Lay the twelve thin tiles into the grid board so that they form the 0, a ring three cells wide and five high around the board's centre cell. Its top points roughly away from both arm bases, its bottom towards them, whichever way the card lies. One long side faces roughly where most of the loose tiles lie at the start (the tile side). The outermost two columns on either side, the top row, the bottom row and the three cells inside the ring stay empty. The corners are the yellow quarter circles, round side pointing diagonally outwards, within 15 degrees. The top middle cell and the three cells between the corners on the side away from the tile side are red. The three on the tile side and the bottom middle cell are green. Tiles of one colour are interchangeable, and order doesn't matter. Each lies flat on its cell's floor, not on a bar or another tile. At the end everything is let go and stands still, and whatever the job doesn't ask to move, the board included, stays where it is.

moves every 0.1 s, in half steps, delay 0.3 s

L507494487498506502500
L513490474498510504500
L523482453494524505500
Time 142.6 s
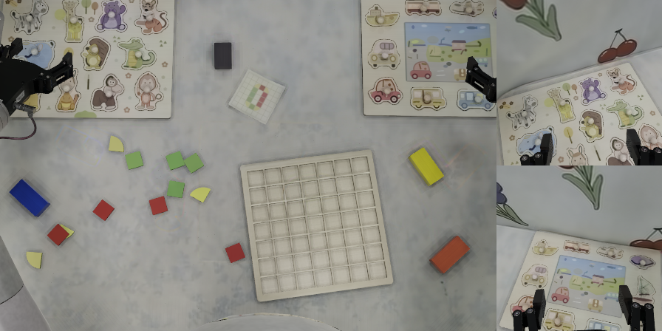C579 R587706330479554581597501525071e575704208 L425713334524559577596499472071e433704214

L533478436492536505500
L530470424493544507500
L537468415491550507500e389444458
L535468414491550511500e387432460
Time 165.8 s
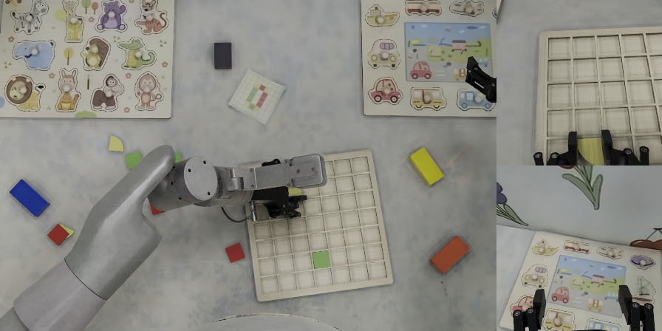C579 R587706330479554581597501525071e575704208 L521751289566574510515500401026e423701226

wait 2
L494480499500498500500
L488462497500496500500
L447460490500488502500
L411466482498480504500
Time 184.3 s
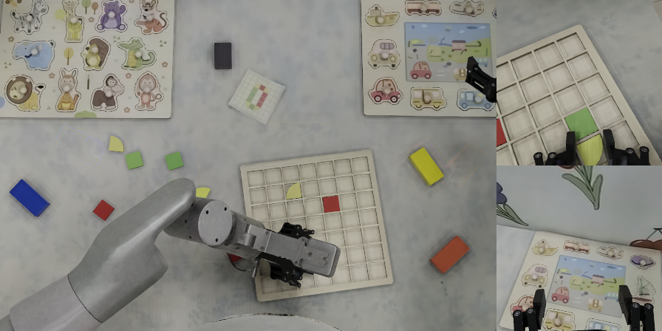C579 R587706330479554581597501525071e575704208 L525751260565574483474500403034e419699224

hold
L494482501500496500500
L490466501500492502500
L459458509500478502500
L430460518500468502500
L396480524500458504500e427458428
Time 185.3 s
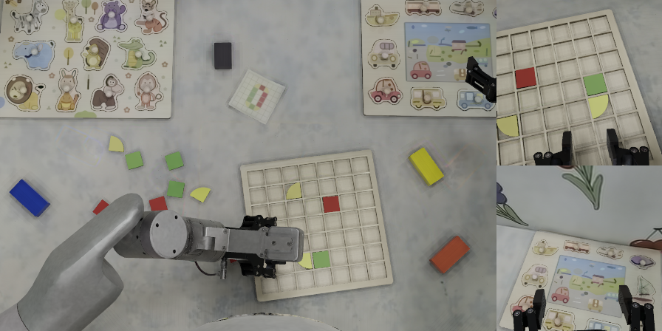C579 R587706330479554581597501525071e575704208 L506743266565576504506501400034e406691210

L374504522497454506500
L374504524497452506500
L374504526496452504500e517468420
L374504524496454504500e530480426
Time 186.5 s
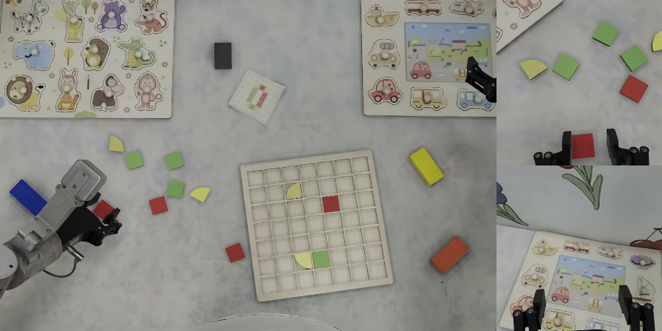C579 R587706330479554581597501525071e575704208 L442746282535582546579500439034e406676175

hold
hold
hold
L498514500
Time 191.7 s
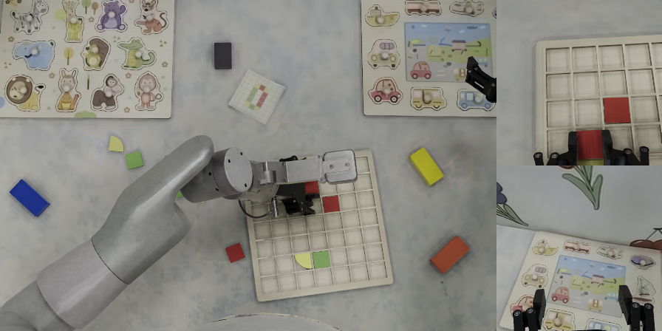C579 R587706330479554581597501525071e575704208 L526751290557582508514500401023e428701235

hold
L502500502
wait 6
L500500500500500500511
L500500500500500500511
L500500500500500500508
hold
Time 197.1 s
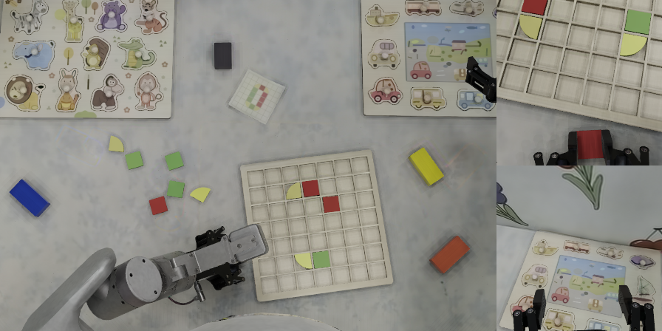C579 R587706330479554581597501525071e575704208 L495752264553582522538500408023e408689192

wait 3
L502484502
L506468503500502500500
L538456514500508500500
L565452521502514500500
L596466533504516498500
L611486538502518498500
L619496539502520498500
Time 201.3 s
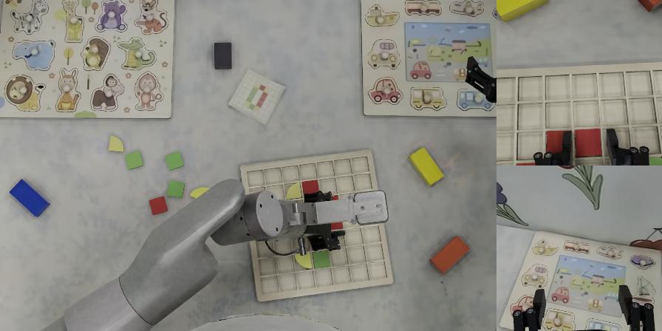C579 R587706330479554581597501525071e575704208 L535750276557582508515500401033e434704224

L382494507498476500500e448484413
L372504508498480500500
L372504510500482500500
L370504509500490502500
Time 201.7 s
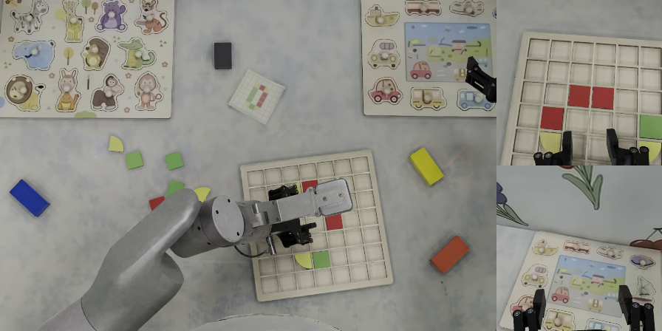C579 R587706330479554581597501525071e575704208 L516743279555582518531500405033e425702213

L372502508
L371502513500502502500
L370504511500506502500
L384510509498506504500
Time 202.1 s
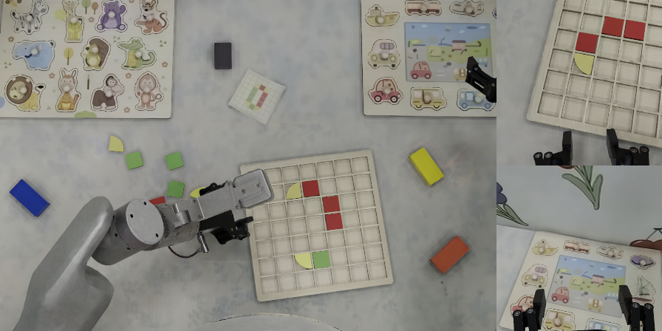C579 R587706330479554581597501525071e575704208 L494743281554581522538500407033e414696202

L402514507498508504500
L436522505500508502500
L456530505500504502500
L482524500
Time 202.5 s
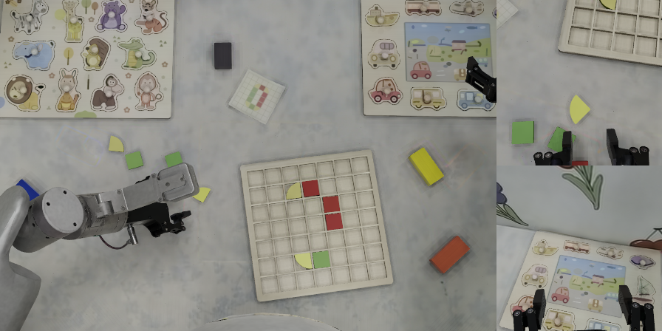C579 R587706330479554581597501525071e575704208 L469744283555581519532500405033e403687198

L490518499e487490508
L498508498e487490508
L498504498
hold
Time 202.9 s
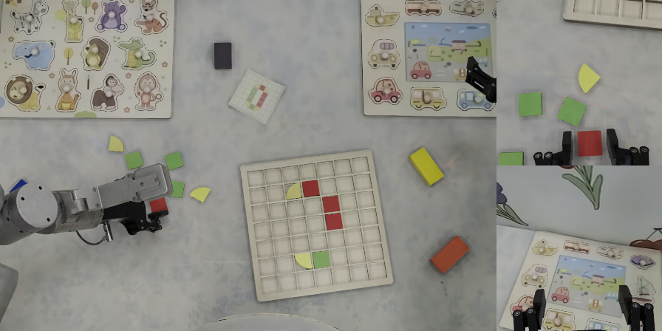C579 R587706330479554581597501525071e575704208 L464748284555582518531500405033e400685198

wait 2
L498512500
L498526498
L500524498
L500518498
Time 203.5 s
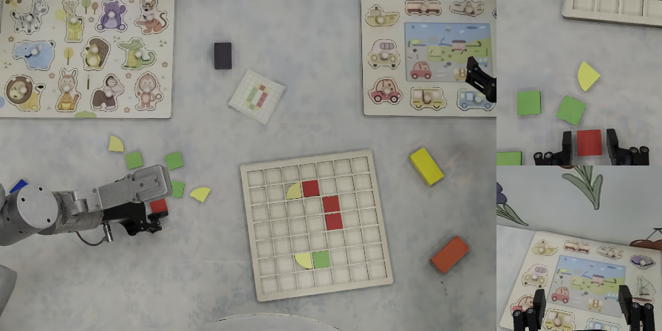C579 R587706330479554581597501525071e575704208 L463750283555582518530500405033e399684199

L500510502
L500506500
hold
hold
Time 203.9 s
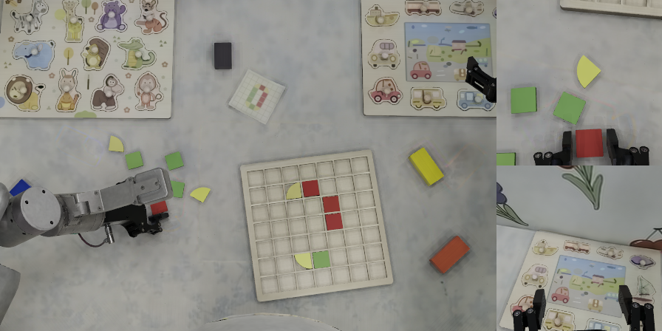C579 R587706330479554581597501525071e575704208 L463753283555582518530500405033e399684199

L500502500500502500486
L500502500500502500486
L498502500500500500491
hold
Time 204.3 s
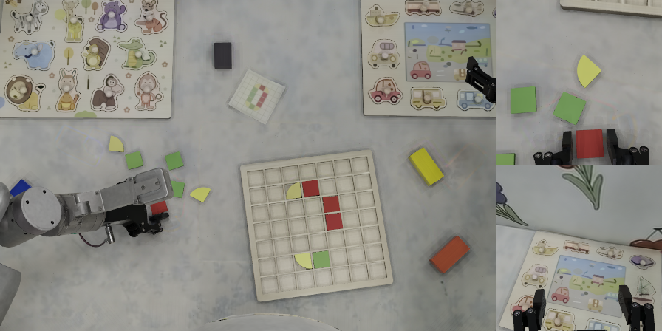C579 R587706330479554581597501525071e575704208 L463754283555582517530500405029e400685199

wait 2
L500494500
L500488500
L500490500
L500496500
hold
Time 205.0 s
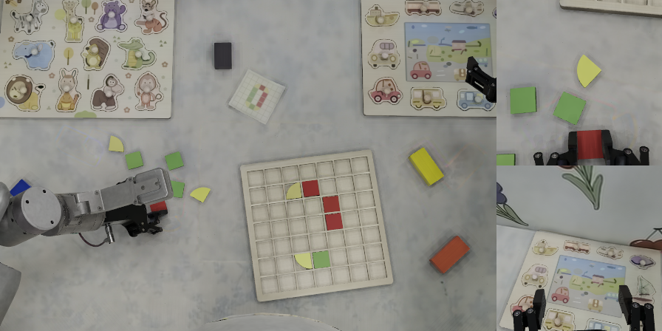C579 R587706330479554581597501525071e575704208 L463753283555582518530500405023e400685199

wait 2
L506480497
L512462497
L544454493500504500500
L573456488500506500500
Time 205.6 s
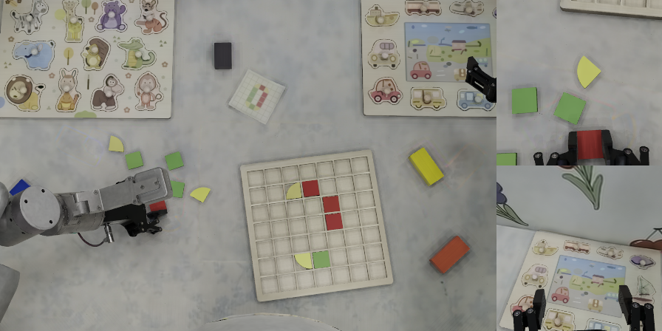C579 R587706330479554581597501525071e575704208 L464751283555582517530500405023e399685199

L609472482502510500500
L627488480502510498500
L636494477502510498500
L636494479502510498500
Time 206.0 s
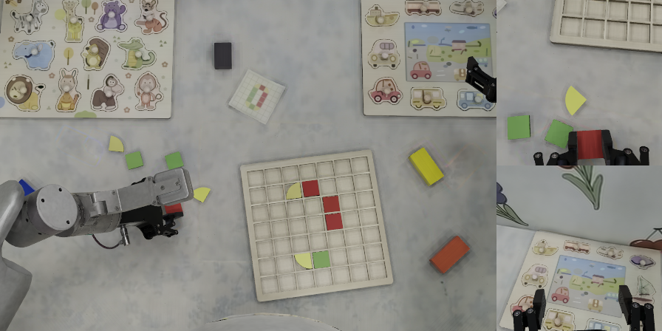C579 R587706330479554581597501525071e575704208 L476744280554583515527500404023e402687202

L638492476502510496500
L634494479500508498500
L634496477500508498500
L634494479502510498500
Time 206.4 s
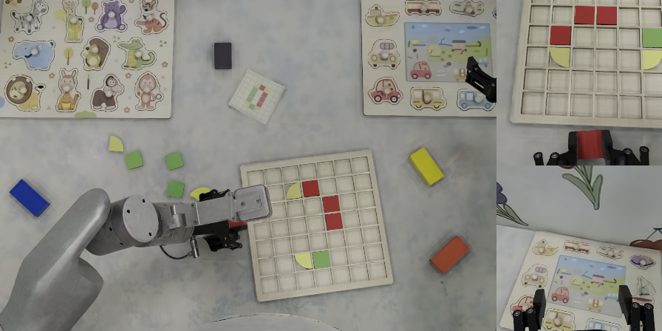C579 R587706330479554581597501525071e575704208 L503744275556582512521500402023e413696210

L614508479502508498500
L593520486502508500500
L557532490
L536532496e540508483
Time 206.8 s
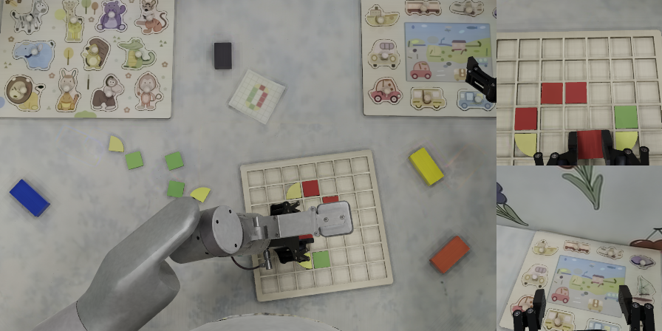C579 R587706330479554581597501525071e575704208 L528744271557582509516500401023e428703217

L514526498e526504479
L509516495
L502508502
hold
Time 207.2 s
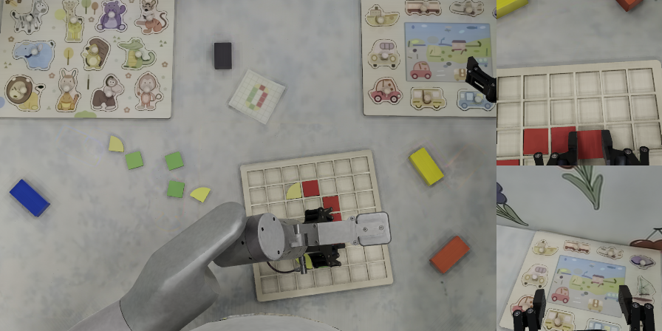C579 R587706330479554581597501525071e575704208 L537750269557582508513500401023e436705217

hold
hold
hold
hold
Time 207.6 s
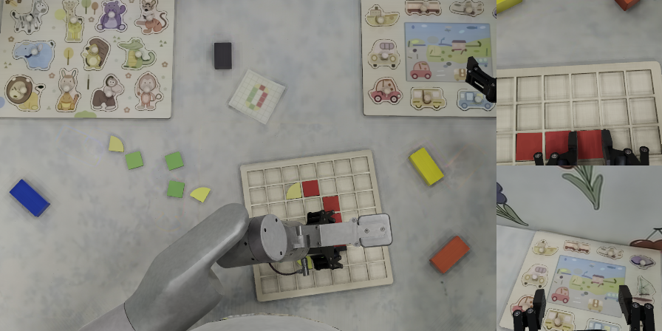C579 R587706330479554581597501525071e575704208 L537752269557582508514500401023e438705216

hold
L498502502
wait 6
L500500500500502500511
L500500500500502500511
L500500500500500500508
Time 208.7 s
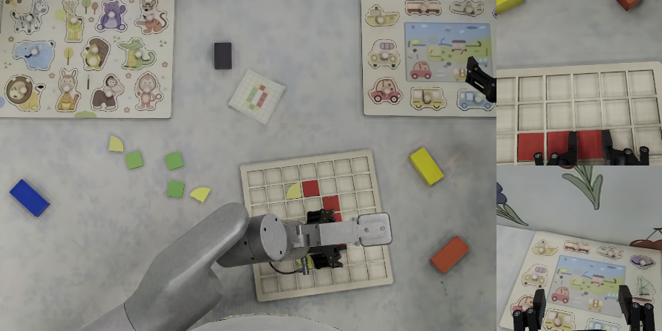C579 R587706330479554581597501525071e575704208 L537752270557582508514500401023e438705216

hold
hold
hold
hold
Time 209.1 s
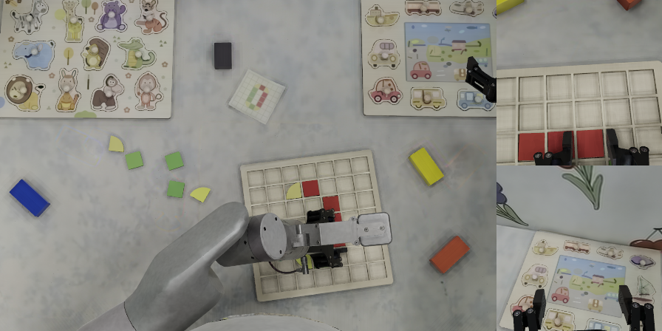C579 R587706330479554581597501525071e575704208 L537752270557582508513500401033e437705217

L496482502
L491464505
L460458523500496500500
L432460536502494500500
L403478551502490500500e445488490
L390492557500490500500e440484485
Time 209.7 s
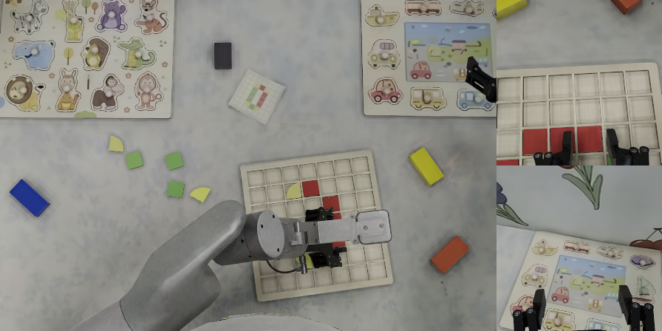C579 R587706330479554581597501525071e575704208 L535747270557582507514499401033e435705217

L380502558500488502500
L380502560502488502500
L381502556500490502500
L379502556500490502500
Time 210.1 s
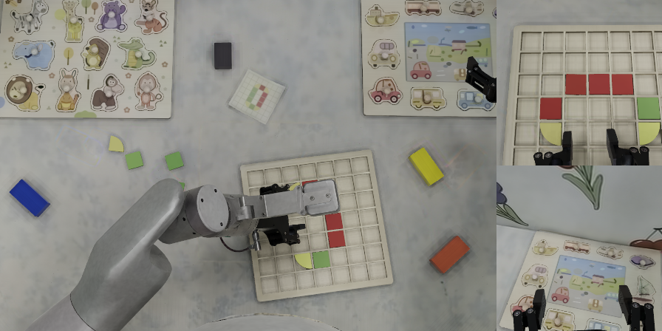C579 R587706330479554581597501525071e575704208 L516743280557582511520500402033e425702217

L378502558500490502500e436466505
L378504558500488502500e435462509
L391508554502490504500
L410510544500492502500
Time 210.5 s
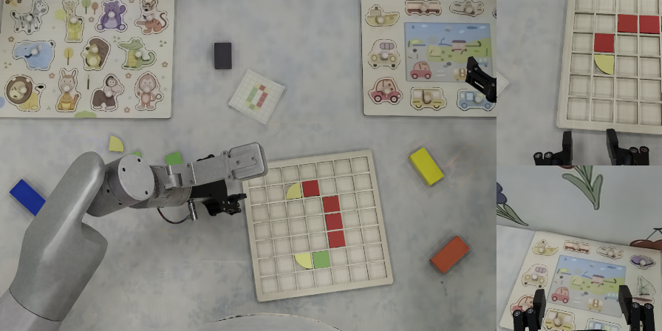C579 R587706330479554581597501525071e575704208 L493743291556581515526499403033e414697215

L443520527
L460528521500496502500
L483524508e484488504
L492516503e483488506
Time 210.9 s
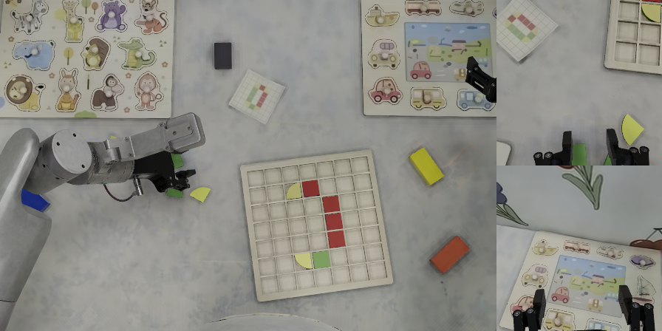C579 R587706330479554581597501525071e575704208 L472745301554582518532500405033e405692216

L496508500
hold
hold
hold
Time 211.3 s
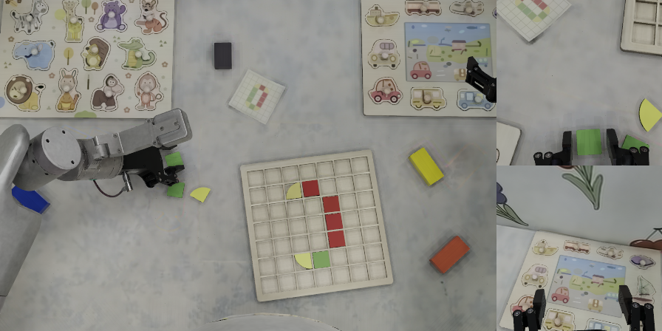C579 R587706330479554581597501525071e575704208 L470749302554582519533500406033e403690217

hold
L498512500
L498526500
L500526498
L502518496
L500510498
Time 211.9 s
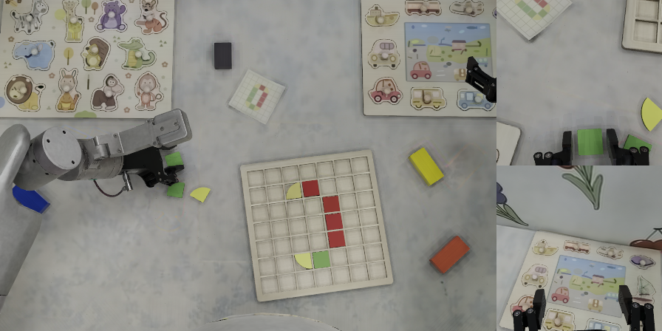C579 R587706330479554581597501525071e575704208 L469751302554582519533500406033e403690217

L500508498
L500504500
hold
L502502498500500500486
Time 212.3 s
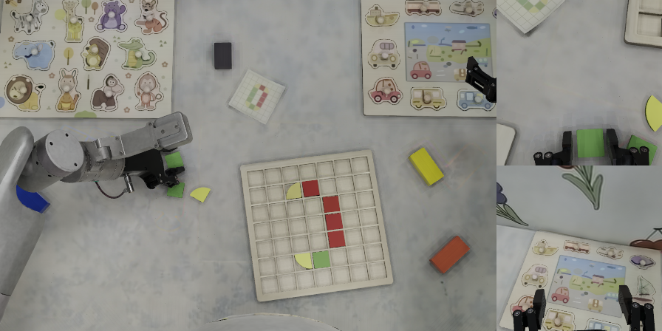C579 R587706330479554581597501525071e575704208 L469753302554582519533500406033e404691217

L502502498500500500486
L502502498500500500491
hold
hold
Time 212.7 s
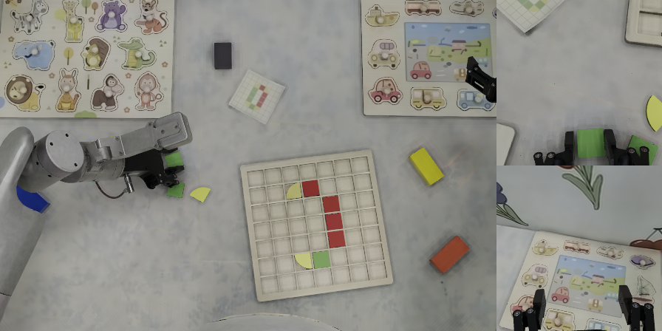C579 R587706330479554581597501525071e575704208 L469754302554582519533500406023e404691217

hold
L500494500
L500488500
L500490500
L498494502e490492503
Le490492503
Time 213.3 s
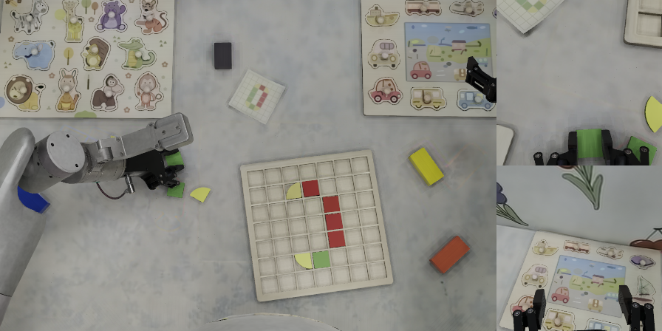C579 R587706330479554581597501525071e575704208 L470753302554582519533500406023e404691217

hold
hold
hold
L504480500
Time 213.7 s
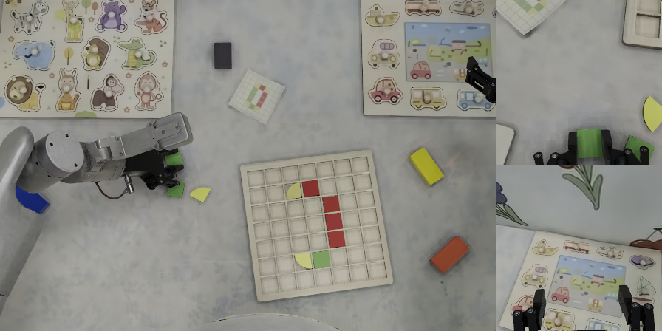C579 R587706330479554581597501525071e575704208 L469753302554582519533500406023e403690217

L508464495
L538456476500506500500
L564456457500510500500
L594474437500512498500
L609492429500512498500
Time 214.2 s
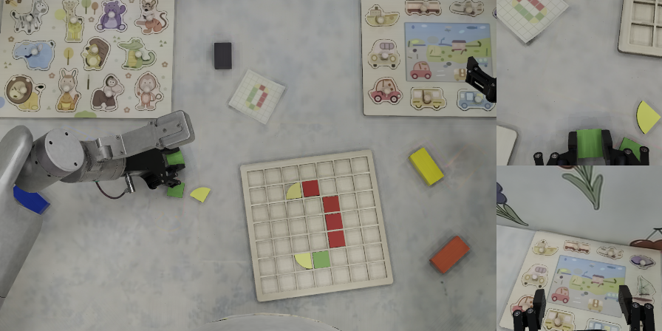C579 R587706330479554581597501525071e575704208 L472747300554582518532500405023e403690217

L618500420500512498500
L616498423500512498500
L618498420500514498500
L616498423500514498500
